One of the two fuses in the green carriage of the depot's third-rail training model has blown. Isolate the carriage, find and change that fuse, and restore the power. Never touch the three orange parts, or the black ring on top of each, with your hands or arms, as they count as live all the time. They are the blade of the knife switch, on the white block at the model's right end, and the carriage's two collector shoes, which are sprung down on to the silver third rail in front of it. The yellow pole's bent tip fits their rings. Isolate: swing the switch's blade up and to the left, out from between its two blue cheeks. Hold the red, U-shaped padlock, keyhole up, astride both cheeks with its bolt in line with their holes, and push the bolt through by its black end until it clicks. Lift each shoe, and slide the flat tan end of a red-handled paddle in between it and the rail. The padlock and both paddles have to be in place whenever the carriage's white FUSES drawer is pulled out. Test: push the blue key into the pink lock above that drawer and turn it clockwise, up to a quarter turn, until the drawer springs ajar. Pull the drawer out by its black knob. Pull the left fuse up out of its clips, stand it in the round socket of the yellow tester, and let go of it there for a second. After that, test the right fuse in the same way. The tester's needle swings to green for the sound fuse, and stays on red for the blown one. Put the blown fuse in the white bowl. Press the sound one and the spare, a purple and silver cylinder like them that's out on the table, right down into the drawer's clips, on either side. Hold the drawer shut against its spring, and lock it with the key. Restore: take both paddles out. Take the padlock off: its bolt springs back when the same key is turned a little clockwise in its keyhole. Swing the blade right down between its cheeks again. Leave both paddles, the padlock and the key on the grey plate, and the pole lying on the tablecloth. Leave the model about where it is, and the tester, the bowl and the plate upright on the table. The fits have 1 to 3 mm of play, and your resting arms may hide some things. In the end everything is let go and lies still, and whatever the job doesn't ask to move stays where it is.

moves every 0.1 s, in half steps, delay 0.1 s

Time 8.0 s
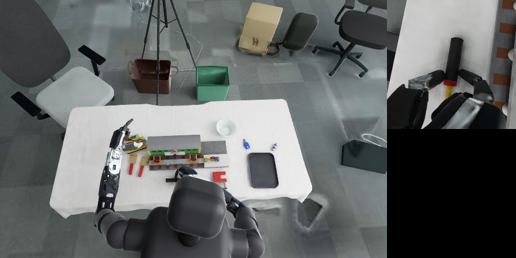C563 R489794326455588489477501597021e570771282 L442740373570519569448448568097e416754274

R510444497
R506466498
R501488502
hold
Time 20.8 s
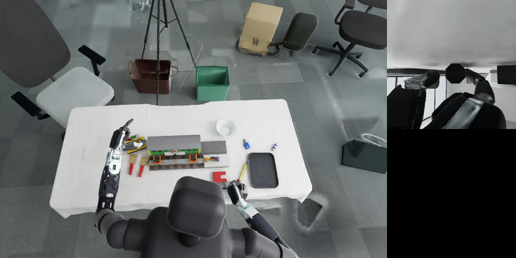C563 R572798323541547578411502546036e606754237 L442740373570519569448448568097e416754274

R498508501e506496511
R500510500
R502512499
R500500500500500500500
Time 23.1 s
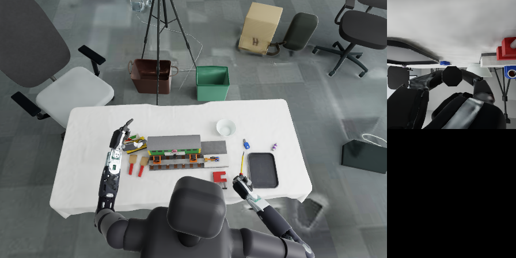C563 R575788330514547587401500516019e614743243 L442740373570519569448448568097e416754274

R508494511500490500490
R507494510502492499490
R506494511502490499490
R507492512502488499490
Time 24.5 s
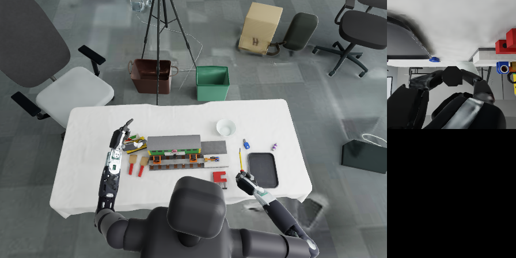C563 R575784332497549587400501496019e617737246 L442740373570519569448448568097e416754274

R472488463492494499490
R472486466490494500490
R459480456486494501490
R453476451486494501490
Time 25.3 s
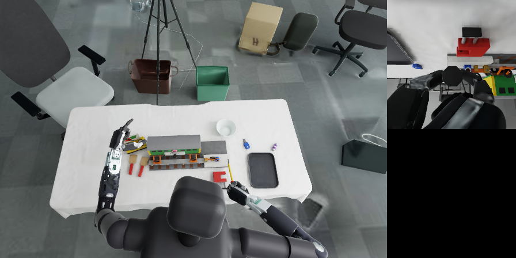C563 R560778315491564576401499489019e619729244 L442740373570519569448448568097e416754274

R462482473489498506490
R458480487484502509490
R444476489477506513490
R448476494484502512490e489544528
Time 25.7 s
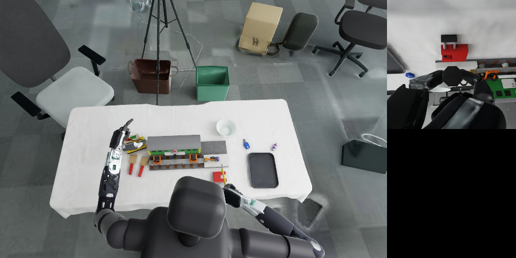C563 R551774310489574566401493491019e618733246 L442740373570519569448448568097e416754274

R467480510481500514490e493526533
R477478523475498519490
R493480533476496521490
R504486535479496519490
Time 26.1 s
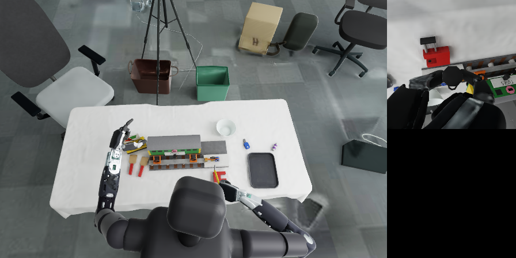C563 R544770312476584549403477492019e616740252 L442740373570519569448448568097e416754274

R508492527484498512490
R506494521489498508490
R506496518490496507490
R506496515492496509490e506482518
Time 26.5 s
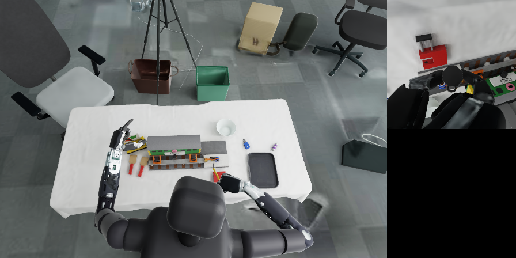C563 R545769316470586541405470493019e615741256 L442740373570519569448448568097e416754274

R505496514493498508490e508476517
R510498513494498505490
R507498512494498505490
R507498512494498505490
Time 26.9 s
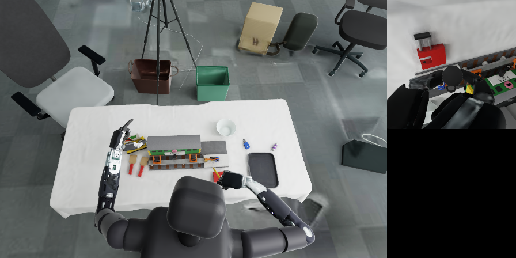C563 R546768319464586535407464493019e616738259 L442740373570519569448448568097e416754274

R503498508
R501500504e503488508
Re504488505
hold
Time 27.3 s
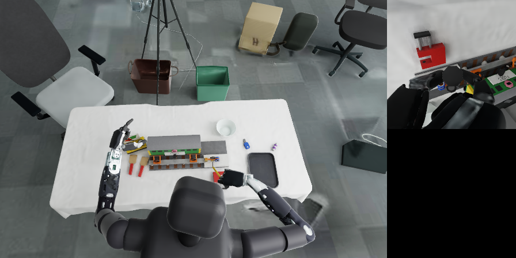C563 R547768320462586533408462493019e616738260 L442740373570519569448448568097e416754274

hold
hold
R499496516
R499492531
R498492534
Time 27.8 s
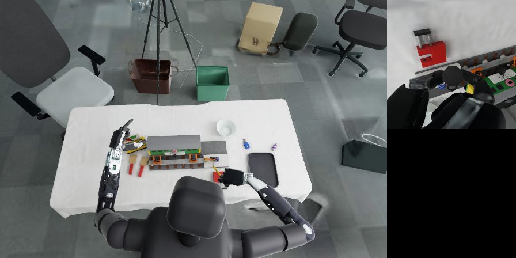C563 R547767322462587533408462493019e616737262 L442740373570519569448448568097e416754274

R496492531e496492531
R491486524e499486531
R487478522
R474476512
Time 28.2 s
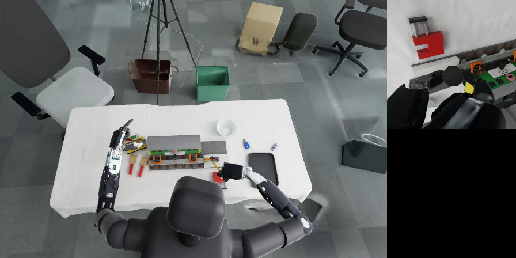C563 R546765328462587533408462493019e615738268 L442740373570519569448448568097e416754274

R461476502
R454482495
R451490495e486504531
R454502495e485508529
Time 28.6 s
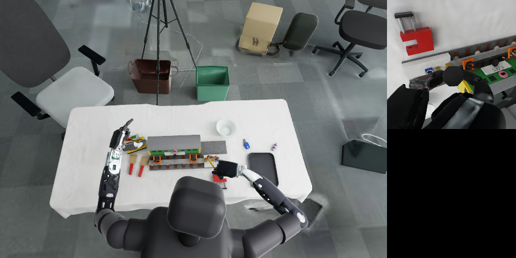C563 R539762329463587533408462494019e612739273 L442740373570519569448448568097e416754274

R459508496
R481508482
R498504471
R507502472
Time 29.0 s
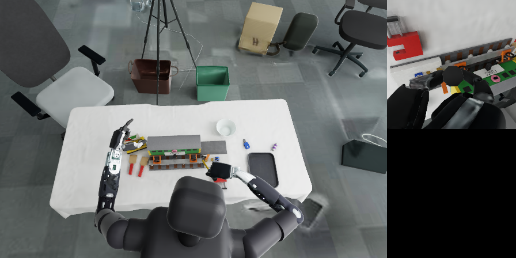C563 R533763325462587533408462493019e611740275 L442740373570519569448448568097e416754274

R503502478
R501504482
R501504484
R501502484
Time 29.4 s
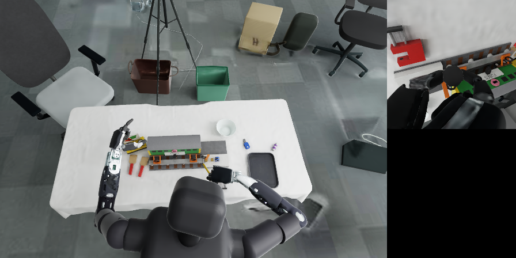C563 R533763322462587533408462493019e612739272 L442740373570519569448448568097e416754274

R501502484
R500502487
R500504487
R500502490
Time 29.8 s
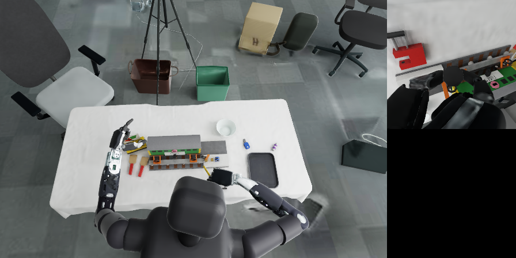C563 R534764319462586533408462493019e613739270 L442740373570519569448448568097e416754274

R500500493
hold
hold
hold
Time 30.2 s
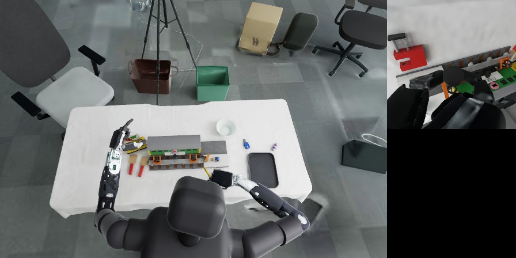C563 R534764318462586533408462493019e614738268 L442740373570519569448448568097e416754274

hold
R516514478509508498490
R531530459518514497490
R535534451516514495490
R547534472520512493490
R559538488524510489490
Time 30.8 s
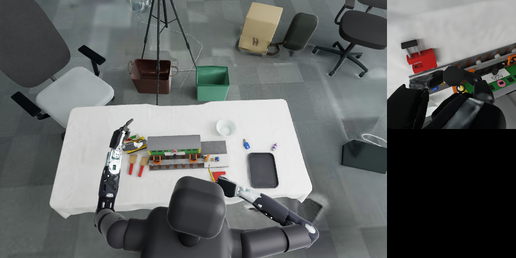C563 R540769312468582548406465496019e618732259 L442740373570519569448448568097e416754274

R546532495517508490490
R543528507516506491490
R551530524522506489490
R552530526519506488490
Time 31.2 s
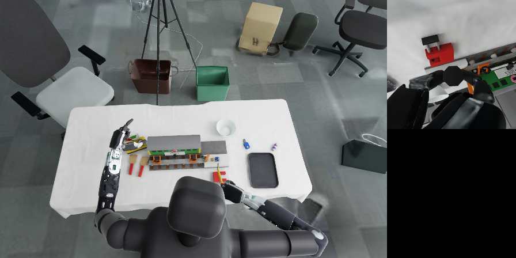C563 R550774313476574562404472496019e620724253 L442740373570519569448448568097e416754274

R549528528519504488490
R552530536522504486490
R549530535520504487490
R545528539520502487490
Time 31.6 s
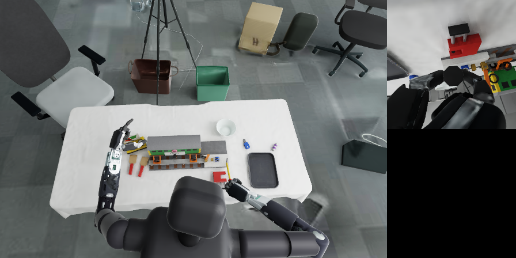C563 R560780320484565574402482495019e620724252 L442740373570519569448448568097e416754274

R545528543521500484490
R543526543519500486490
R538528544520498487490
R533528540519498488490
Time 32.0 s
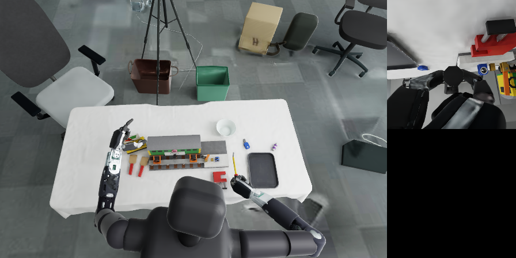C563 R570786329490553584400495492019e619728254 L442740373570519569448448568097e416754274

R528526534513500490490
R521518524510500493490
R510520513506500498490
R504524505
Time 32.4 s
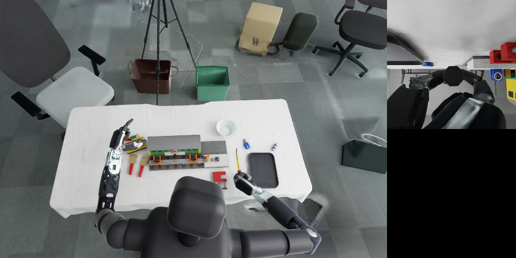C563 R574791334492547588400500491019e618733255 L442740373570519569448448568097e416754274

R502522503
R502518503
R502514503
R501512502502500499490
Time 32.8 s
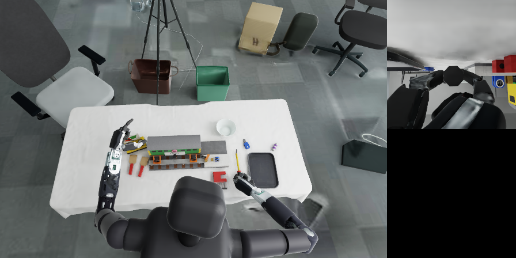C563 R574795334492547588400500491019e617736256 L442740373570519569448448568097e416754274

R501512502
R501514502
R501512502
R501508502
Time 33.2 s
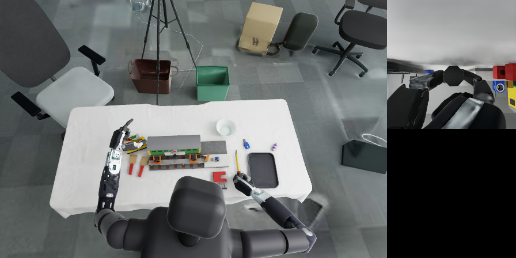C563 R575797335492546588400501491019e617737256 L442740373570519569448448568097e416754274

R501504502500500500527
R501502502500500500527
R500500500500500500513
R500500500500502500505
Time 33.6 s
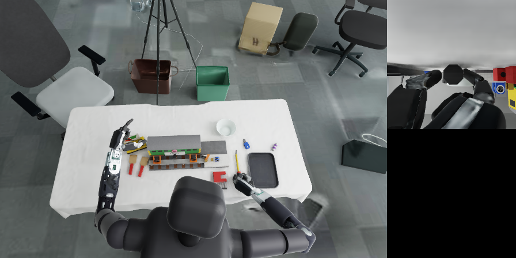C563 R575797335492546588400500491032e616738256 L442740373570519569448448568097e416754274

hold
hold
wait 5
R497466500498502501500
R494432499495504504500
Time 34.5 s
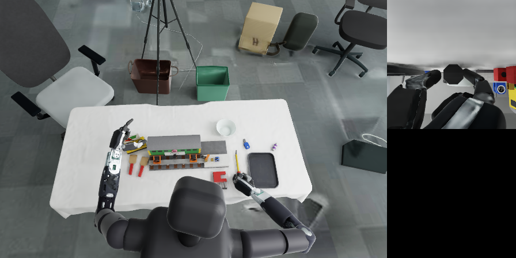C563 R574795334493547588400500492032e617736256 L442740373570519569448448568097e416754274

R488440497487512510534
R478464494479520516534
R474480492479522519516
R475486494479524519505
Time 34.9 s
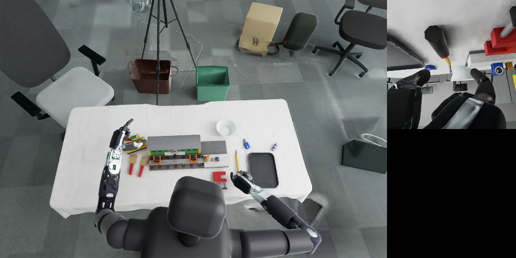C563 R570786334499557582401489506063e618733255 L442740373570519569448448568097e416754274

R472490493479524519500
R471490495479522519500
R472492493477522520500
R474492495479522519500
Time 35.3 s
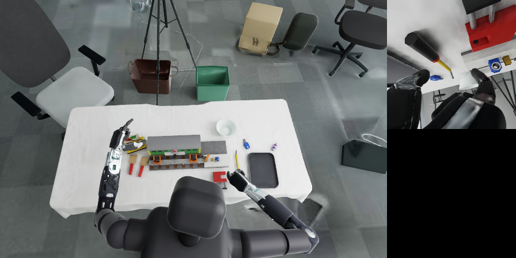C563 R566785332504569572405479525063e617735255 L442740373570519569448448568097e416754274

R474492495479522519500
R471494495479522519500
R471494495480524520500
R472494496480524520500
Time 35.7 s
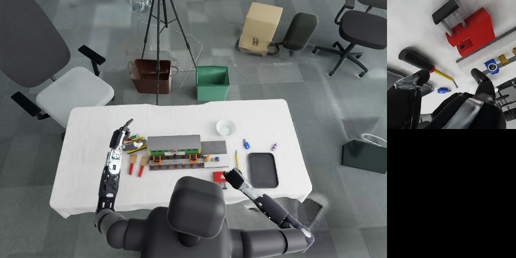C563 R560784330505581559415473545063e615740256 L442740373570519569448448568097e416754274

R474494495479522519500
R472494496480522520500
R472496496480524520500
R472498496479524519500
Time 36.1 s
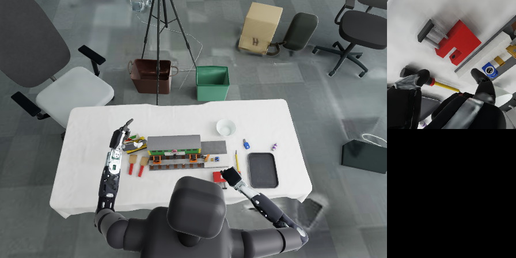C563 R555784329502590544429470564063e612746258 L442740373570519569448448568097e416754274

R472498496480524520500
R472498496480524520500
R472500493477522520500
R474500495479522521500
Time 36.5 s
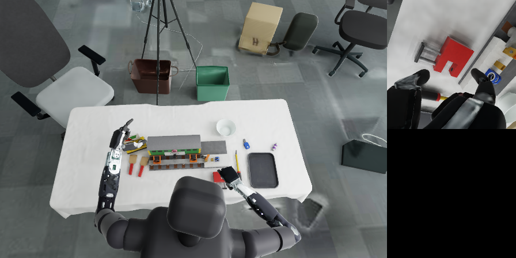C563 R549784327495596529446473580063e609752259 L442740373570519569448448568097e416754274

R474502495480524520500e493504520
R474504495479524519500e498498524
R478504497479522516500
R475506497478524517500
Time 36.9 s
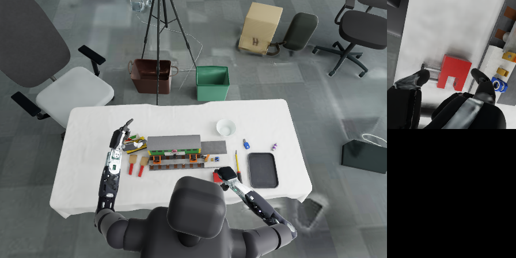C563 R543784326485598515465481592063e606755262 L442740373570519569448448568097e416754274

R478506497479522519500
R480504497484518515500e499496516
R486506498486516511500e507486520
R497504502495508504500
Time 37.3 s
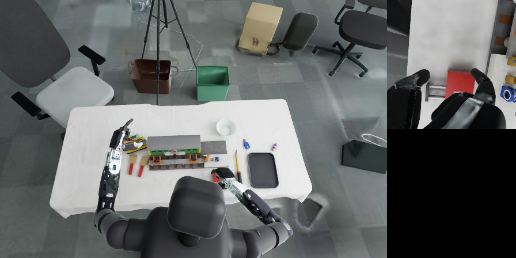C563 R538785324474596504481491598063e604757264 L442740373570519569448448568097e416754274

R496504501495506504500
R492504499490508507500
R490504497489510508500e503494510
R492504499490512507500e504492512
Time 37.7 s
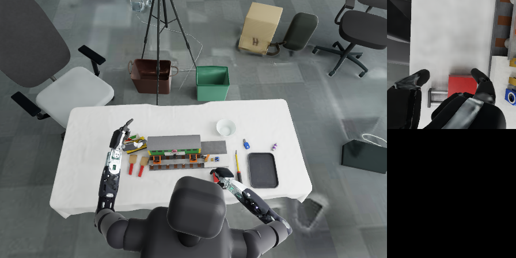C563 R535786324468595499488497599063e603757265 L442740373570519569448448568097e416754274

R496504501494510505500
R496504501497504502500
hold
hold
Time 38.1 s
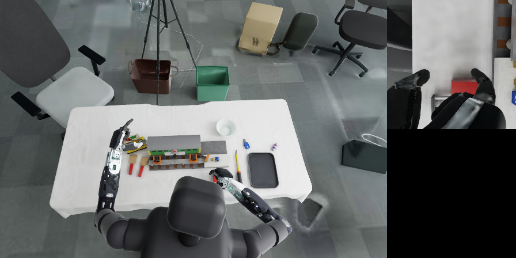C563 R535786324466594497492500600063e603757266 L442740373570519569448448568097e416754274

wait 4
R522512519500500500506
R541524537500500500506
R541522537500502500505
R527522522
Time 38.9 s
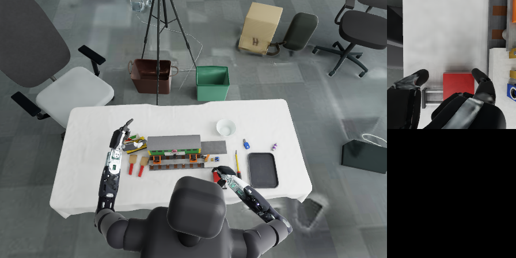C563 R540790329466594497492500600066e604757266 L442740373570519569448448568097e416754274

R517526512e506490505
R508528504e505492506
R506528501
R502516499500498500460
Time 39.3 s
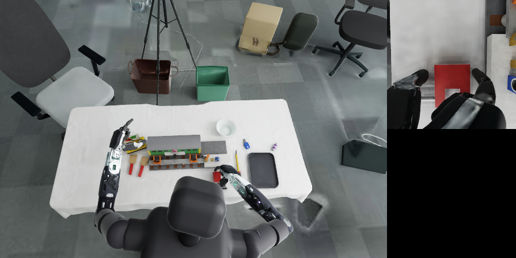C563 R543795331466594498492499600066e604756267 L442740373570519569448448568097e416754274

R499506498498500501460
R499500498500500500460
R499500498500500500460
R500500500500500500460
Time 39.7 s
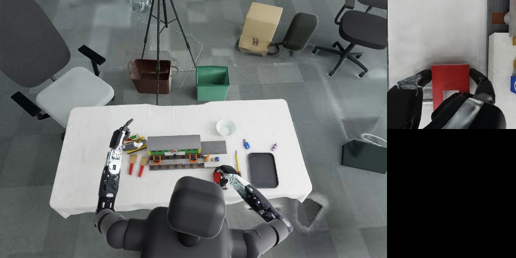C563 R543796331466594498492500600055e604756267 L442740373570519569448448568097e416754274

hold
R502484496500488500490
R502468493500478500490
R504476495501470502490
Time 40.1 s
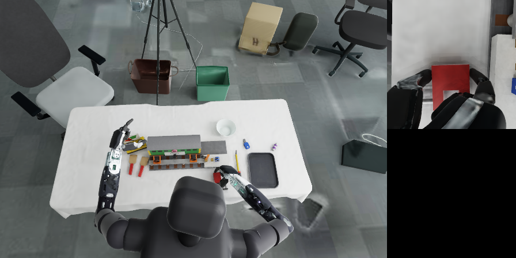C563 R543793330467594494484501599055e605754268 L442740373570519569448448568097e416754274

R505492494501464502490
R508500494499462498490e514468525
R508498494500462497490e513466528
R509498498503464498490
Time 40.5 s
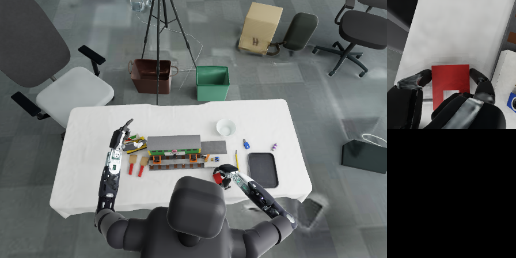C563 R543793328468594486460500592055e607750271 L442740373570519569448448568097e416754274

R508500497500464500490
R508500494500464500490
R508498494500464500490e505474526
R506500495500462500490e503470530
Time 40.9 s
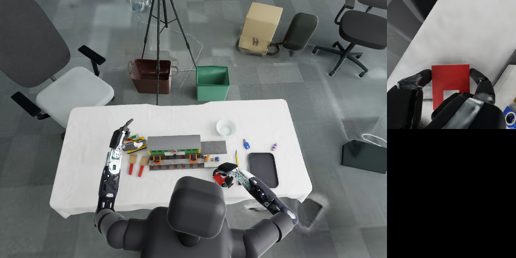C563 R545793326473594478437500577055e608747275 L442740373570519569448448568097e416754274

R508498497502462499490
R506498495502464499490
R506500495500464500490
R504500495500464500490e496478528
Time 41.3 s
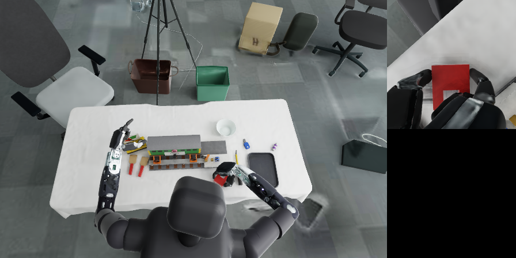C563 R546793325481594471416500554055e607743280 L442740373570519569448448568097e416754274

R504500495502464499490e496472531
R508496497502462499490
R508498497500462500490
R504500495500462500490
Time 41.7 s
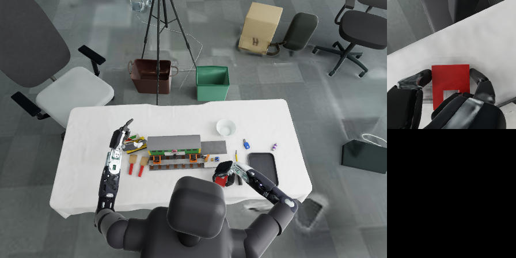C563 R547793323489594467405500531055e606740285 L442740373570519569448448568097e416754274

R504500495502464499490e492476529
R503498498502480499490e496476521
R504496505
R501498502
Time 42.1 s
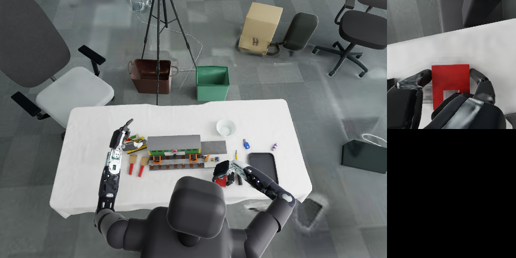C563 R548793322496594466401500512055e604737289 L442740373570519569448448568097e416754274

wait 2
R498506501
R494512502
R494514502
R497512500e497486512
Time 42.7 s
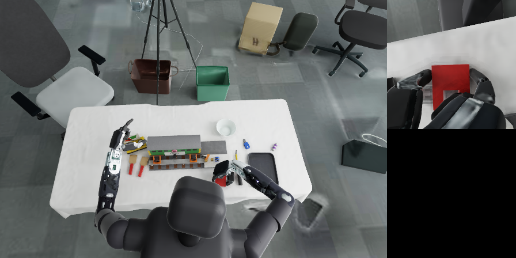C563 R547795323496594466401500512055e604737289 L442740373570519569448448568097e416754274

R499508498500500503525e498484511
R502500503500500500525
R501500502500500500519
R501500502502500499506
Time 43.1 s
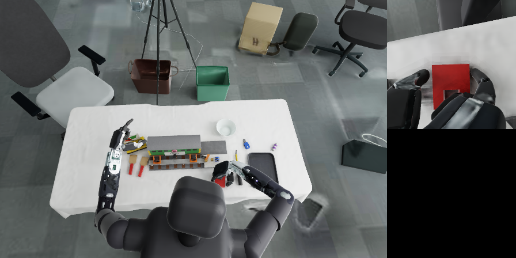C563 R547796323495594466401499512065e603736291 L442740373570519569448448568097e416754274

hold
hold
hold
R502498499516500498500
R500496497532500496500
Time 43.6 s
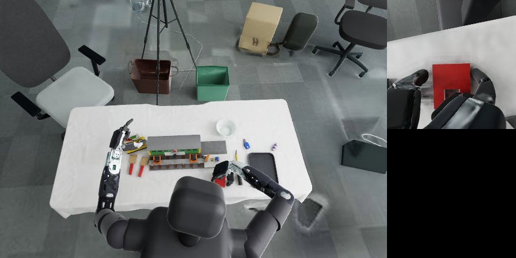C563 R547796323496595469401500512067e604736290 L442740373570519569448448568097e416754274

R499494496535500496500
R499494496535500496500
R499496496535500496500
R499500496535500496500
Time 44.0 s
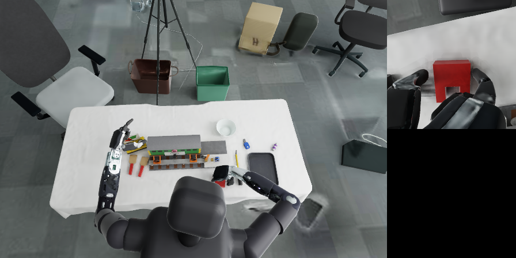C563 R547795323500600498401501513067e608734285 L442740373570519569448448568097e416754274

R498502494535500496500
R500502493535498496500
R500502493535498496500
R500502493535500496500
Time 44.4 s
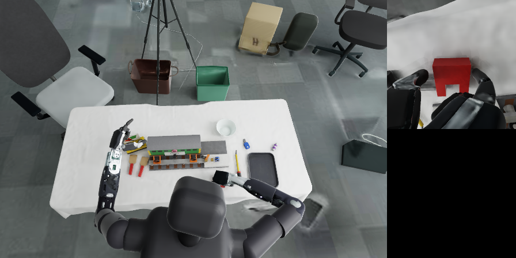C563 R547795323504596526401501512067e611732281 L442740373570519569448448568097e416754274

R498502494535500496500
R498502494535500496500
R500502493535500496500
R500504493534500495500
